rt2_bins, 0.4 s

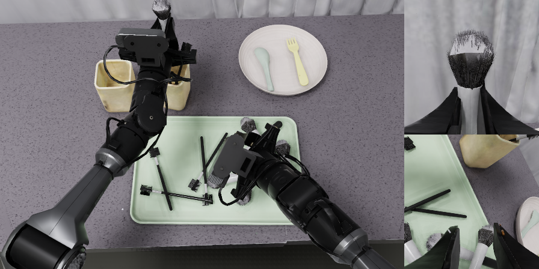R 370 -60 143, 71 36 -60, 70 -44 56, 29. L 575 80 252, 99 -12 4, -12 -99 6, 18. Camera 8 -2 857, 47 1 -88, 1 -100 -1

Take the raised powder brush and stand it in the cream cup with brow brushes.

0 118 103 105 52 179 155 182 128 128 129 128 127 127 255
